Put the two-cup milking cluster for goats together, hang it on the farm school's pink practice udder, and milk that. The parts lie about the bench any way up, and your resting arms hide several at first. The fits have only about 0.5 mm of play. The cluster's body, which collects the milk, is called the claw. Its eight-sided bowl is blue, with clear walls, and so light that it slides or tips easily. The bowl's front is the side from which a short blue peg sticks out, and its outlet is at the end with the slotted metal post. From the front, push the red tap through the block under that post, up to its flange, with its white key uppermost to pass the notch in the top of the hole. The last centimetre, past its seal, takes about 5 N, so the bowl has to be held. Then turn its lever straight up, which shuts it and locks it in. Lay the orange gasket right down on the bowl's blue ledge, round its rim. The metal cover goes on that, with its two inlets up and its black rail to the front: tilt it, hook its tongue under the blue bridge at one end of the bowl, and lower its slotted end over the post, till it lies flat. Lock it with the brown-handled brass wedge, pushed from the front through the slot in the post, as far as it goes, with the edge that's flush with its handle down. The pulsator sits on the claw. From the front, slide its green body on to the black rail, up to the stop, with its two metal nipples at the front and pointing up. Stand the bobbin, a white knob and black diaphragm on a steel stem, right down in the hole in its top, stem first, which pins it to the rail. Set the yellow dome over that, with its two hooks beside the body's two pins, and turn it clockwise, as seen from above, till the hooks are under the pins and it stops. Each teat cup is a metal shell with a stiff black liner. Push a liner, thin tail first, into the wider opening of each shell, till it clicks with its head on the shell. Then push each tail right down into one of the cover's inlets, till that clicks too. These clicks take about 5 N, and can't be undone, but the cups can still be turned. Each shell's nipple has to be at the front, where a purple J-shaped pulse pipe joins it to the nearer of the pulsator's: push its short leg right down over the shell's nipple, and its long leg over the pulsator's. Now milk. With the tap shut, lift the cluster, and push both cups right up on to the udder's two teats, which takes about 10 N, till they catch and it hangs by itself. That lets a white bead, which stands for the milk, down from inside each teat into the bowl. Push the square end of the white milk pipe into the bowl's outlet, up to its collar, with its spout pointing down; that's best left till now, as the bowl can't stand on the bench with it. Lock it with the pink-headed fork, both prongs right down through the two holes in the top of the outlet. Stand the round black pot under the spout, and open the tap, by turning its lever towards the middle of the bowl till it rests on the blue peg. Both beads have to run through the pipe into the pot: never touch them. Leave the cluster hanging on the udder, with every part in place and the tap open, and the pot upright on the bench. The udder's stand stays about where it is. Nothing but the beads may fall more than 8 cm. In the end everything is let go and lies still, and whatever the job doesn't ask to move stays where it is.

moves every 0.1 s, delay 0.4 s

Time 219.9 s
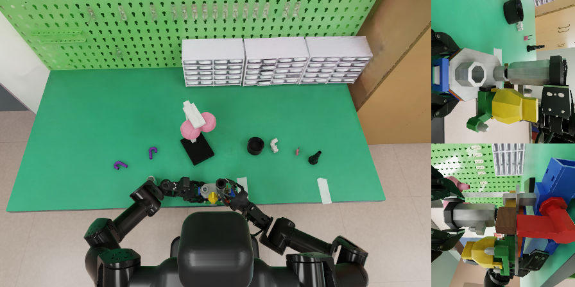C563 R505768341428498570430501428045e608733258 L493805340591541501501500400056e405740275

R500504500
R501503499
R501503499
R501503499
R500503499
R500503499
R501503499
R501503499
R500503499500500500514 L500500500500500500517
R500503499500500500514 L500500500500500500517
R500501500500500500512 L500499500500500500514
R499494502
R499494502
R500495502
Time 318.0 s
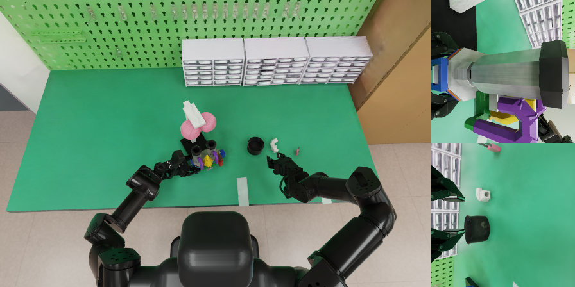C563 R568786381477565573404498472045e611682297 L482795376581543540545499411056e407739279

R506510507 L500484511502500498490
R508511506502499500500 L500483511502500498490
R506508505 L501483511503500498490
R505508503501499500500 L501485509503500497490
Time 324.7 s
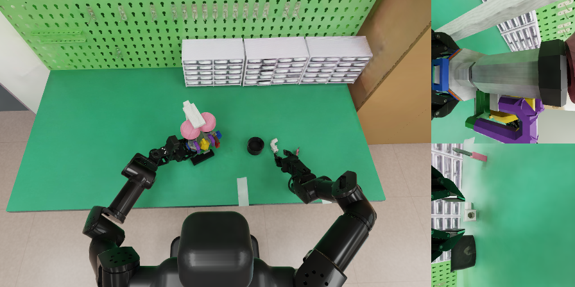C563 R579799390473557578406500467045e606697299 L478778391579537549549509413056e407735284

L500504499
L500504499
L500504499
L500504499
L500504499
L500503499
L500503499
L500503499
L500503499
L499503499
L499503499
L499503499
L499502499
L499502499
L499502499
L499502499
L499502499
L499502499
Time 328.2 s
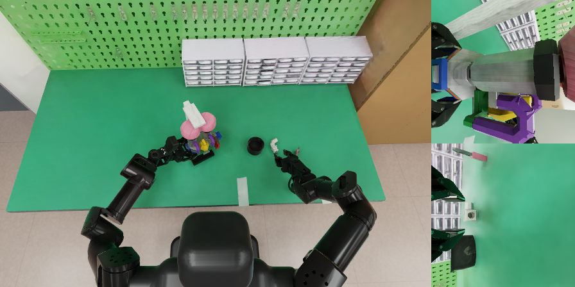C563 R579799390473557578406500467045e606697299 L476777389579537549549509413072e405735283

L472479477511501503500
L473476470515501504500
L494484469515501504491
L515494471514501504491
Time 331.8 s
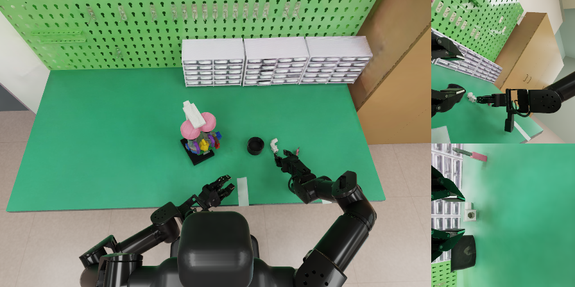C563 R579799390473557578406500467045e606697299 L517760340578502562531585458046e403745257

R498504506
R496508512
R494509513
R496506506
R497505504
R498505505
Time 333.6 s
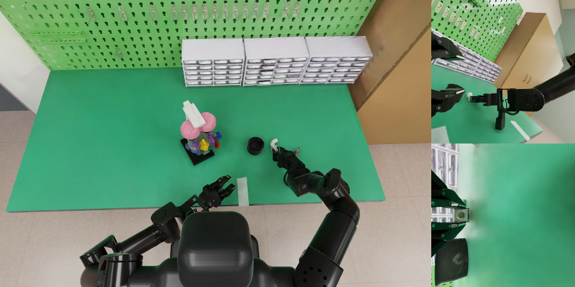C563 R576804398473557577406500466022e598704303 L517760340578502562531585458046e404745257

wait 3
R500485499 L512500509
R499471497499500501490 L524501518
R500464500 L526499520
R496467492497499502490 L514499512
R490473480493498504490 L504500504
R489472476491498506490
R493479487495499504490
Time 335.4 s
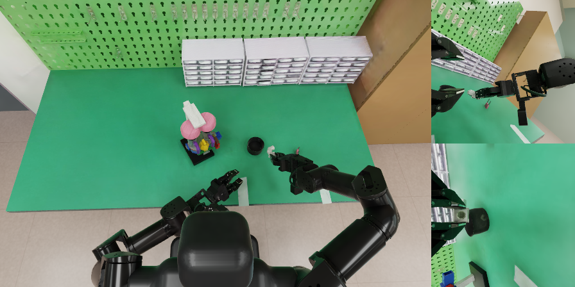C563 R568783380461569560409481462022e613679294 L525760347578502562531585458046e411748262

R489482487497495501490
R484481479495492501490
R480476478495490502490
R487482487497494501490
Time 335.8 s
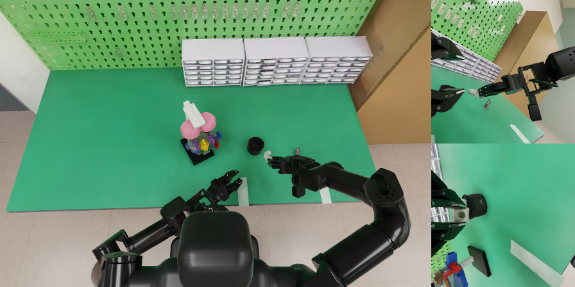C563 R563777371453573550413473458022e616674290 L525760347578502562531585458046e411748262

R486482488499493499490
R482481482498490497490
R478477479498487497490
R485483489500492498490e500492497
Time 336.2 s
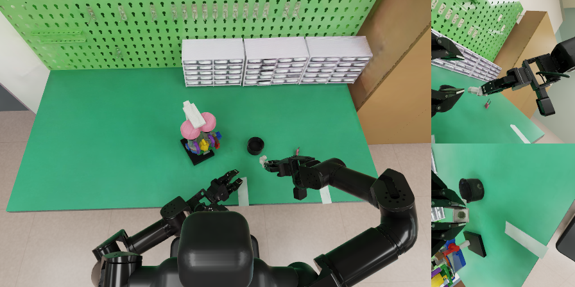C563 R557770363447575539418469451022e618669287 L525760347578502562531585458046e411748262

R485485492502492496490e498493500
R483486490502491494490
R481485490502491494490
R485487494502493495490
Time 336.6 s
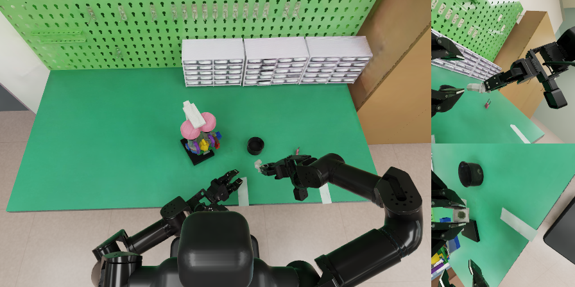C563 R550764355445578530424469442022e617664286 L525760347578502562531585458046e411748262

R488490496502494495490
R489492497502495495490
R490493497502495495490
R491494498502496496490
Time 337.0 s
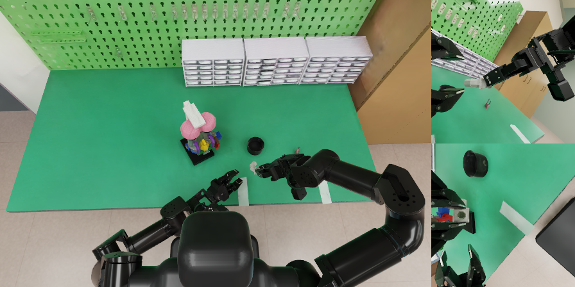C563 R545759351448582525429476434022e616661287 L525760347578502562531585458046e411748262

R492494498502496496490
R492495498502496496490
R492495498502497496490
R493495498501497497490
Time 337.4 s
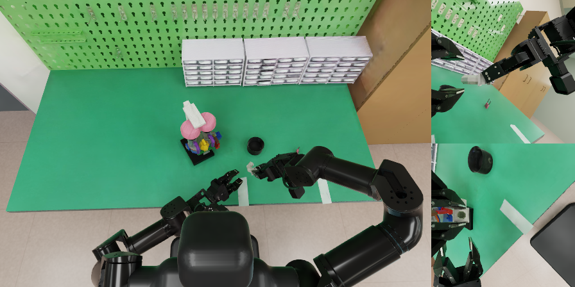C563 R541757350452585524432482429022e613657289 L525760347578502562531585458046e411748262

R496496499
R498498500
hold
hold
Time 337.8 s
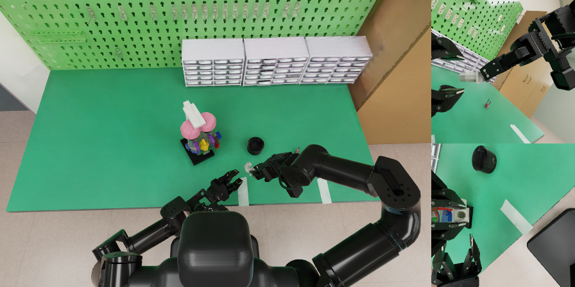C563 R539756349456586524434487426022e611655291 L525760347578502562531585458046e411748262

L507501504
L512502507499500499500
L515499508
L512499507500501498500
L510498506
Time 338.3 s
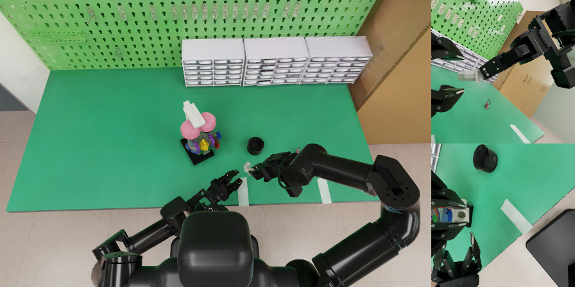C563 R538755349456587524435487426022e610654291 L525760347578502562531585458046e412748263

L507499506
L507497505
L507498505
L507498505
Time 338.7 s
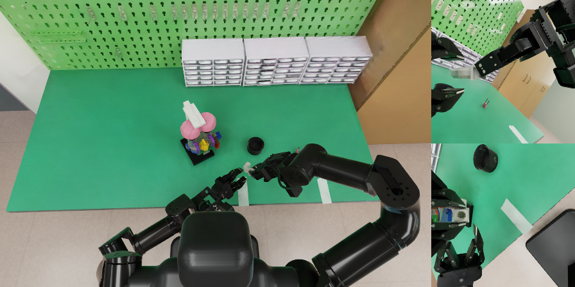C563 R538755349456587524435487425022e610654291 L530761349579502562532585457046e416750265

L506498504
L504498502500500500463
L502498501500500500463
L501498501500500499474
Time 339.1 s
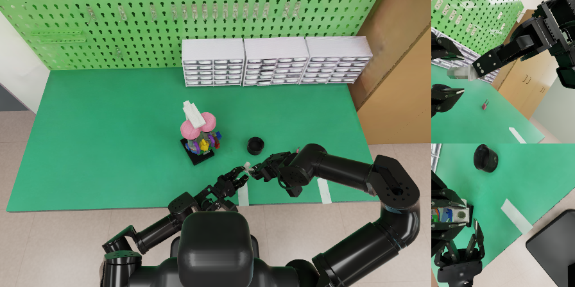C563 R538755349456587524435487425022e610654291 L532761351579501562532584457046e418750267

L501498500500500499489
L501499500500500500489
L501499500500500500489
hold
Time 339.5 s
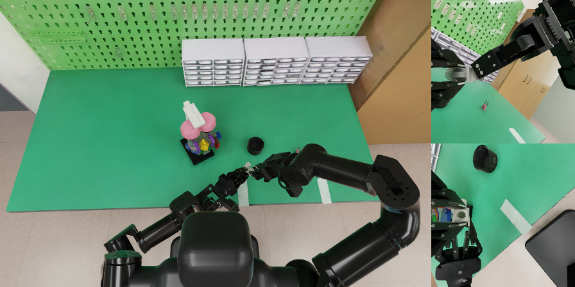C563 R539755349457587523435488425022e610654291 L533761352578502562532584457021e419750268

hold
hold
hold
R499499500500500500515
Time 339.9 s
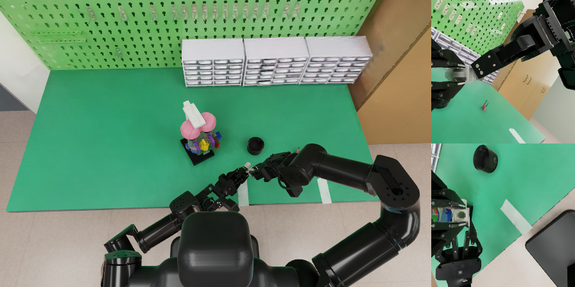C563 R538755349457587524435488425022e610654291 L533761352578501562532584457021e419750268

R499499500500500500515
R500500500500500500512
R503502499
R503502499
R502502499
hold
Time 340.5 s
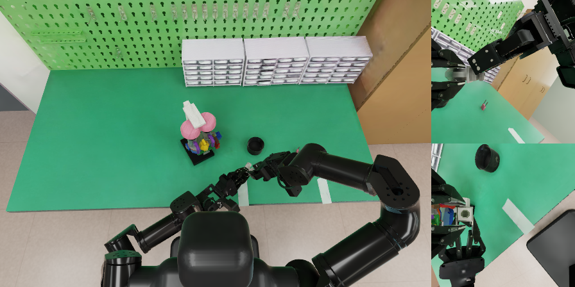C563 R537754349456586524435487425034e610654291 L534761352579502562532584457021e420750268

R508488496
R514475492
R511474497
R512479502499507501500
R517482502496513501500
R519485507495517501500
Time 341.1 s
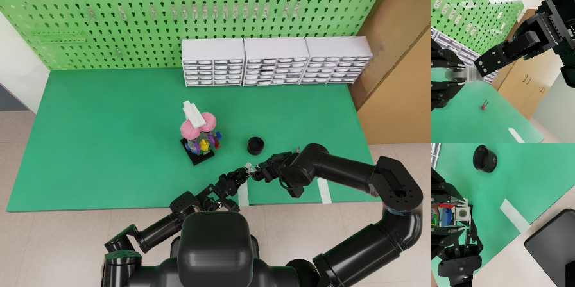C563 R540752347457587523435487425035e611653289 L533761352578502562532584457021e420750268

R517489509495518501500
R515493508495518500500
R513495508494519500500
R511496508494518500500
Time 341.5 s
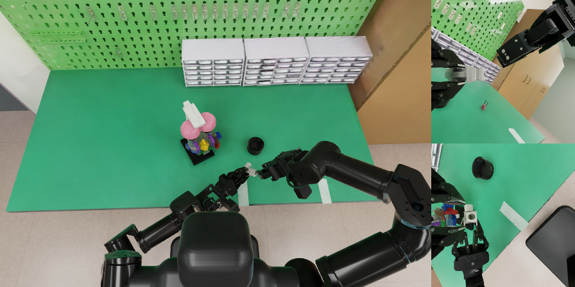C563 R546745347459588524427483434035e614651283 L533761352578502562532584457021e420750268

R510497508494518500500e500502502
R507498507494518500507e500503503 L495497488502504506490
R504500506494518501507 L491494475504509512490
R502501506494517500505 L496493477505510514490
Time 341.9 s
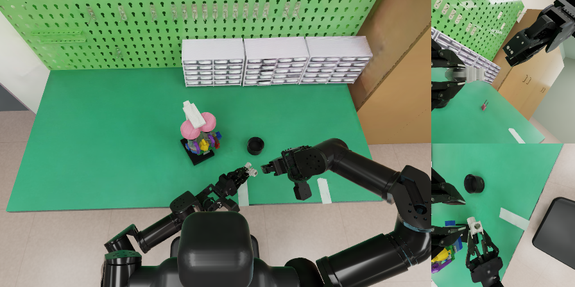C563 R551742349465590526412478458035e614650282 L533761352578502562532584457021e419750268

R502502506493517500500 L504493484505509515490
R501503506493518500500 L511493493505508515490
R501504506494518500500 L515493498505508516490
R498505505494517500500 L516493504505507516490
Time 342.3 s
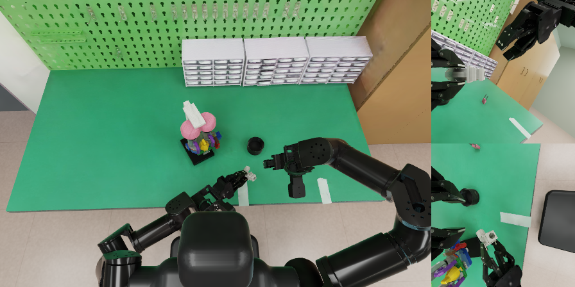C563 R553741352472592526404475484041e614650283 L531760347582509556519589458021e414748268

R496506504493518500500 L517491506505506516490
R493508503493517500500 L514491509506504516490
R491508503493517500500 L512491510506504516490
R488508503493516500500 L508491510505503516490
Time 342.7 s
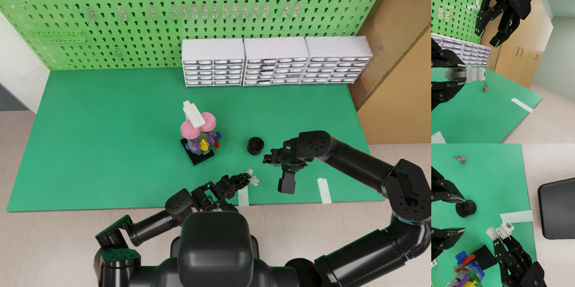C563 R553742354478594525404474512042e611649285 L535759344584526547493592462021e413745275

R488508503494513500500e492505513 L504491509505501513490
R490507501496510500500e495506510 L503493506504501510490
R492507500497508500500 L503497502502501505490
R492505500497507500500 L502498501
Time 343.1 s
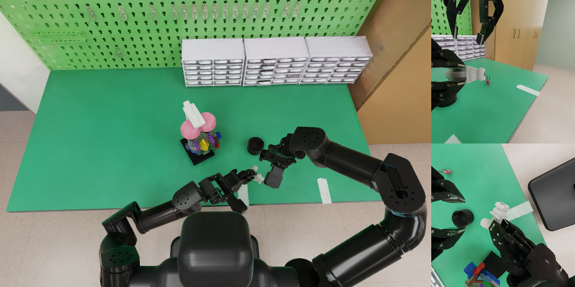C563 R551744356483596520411476539042e608648289 L540756348579543544468590469021e418741285

R492505501497506500500
R493505501497506500500
R493505501497507500500
R495503502498504500500
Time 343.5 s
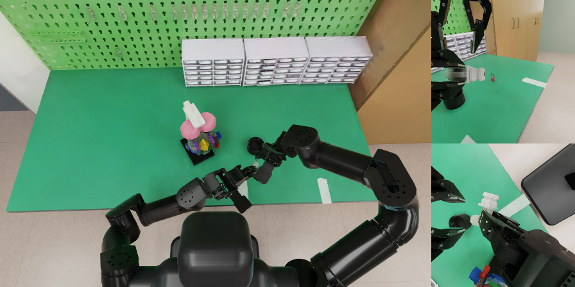C563 R548746357486597518418479553042e606649293 L540754350574550546458587474021e421738291

R498501501
hold
hold
hold
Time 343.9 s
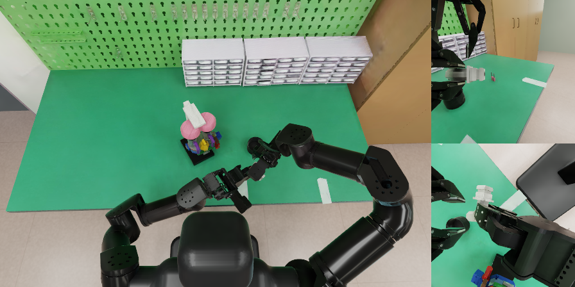C563 R545748358487598515423481561042e603649295 L540754350574550546458587474021e421738291

R499508501
R498514502501500499500
R498516501
R498514500
R499512499
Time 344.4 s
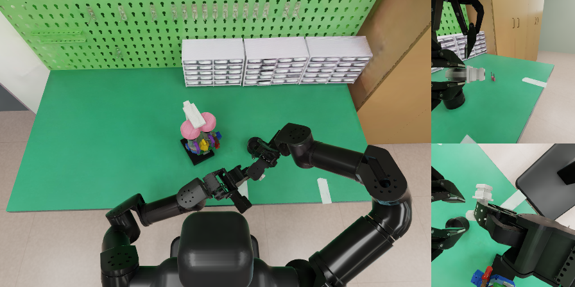C563 R545749358487598515424481562042e603649296 L540754350574550546458587474021e421738291

R500510501
R500508501
R500508502
R500508502
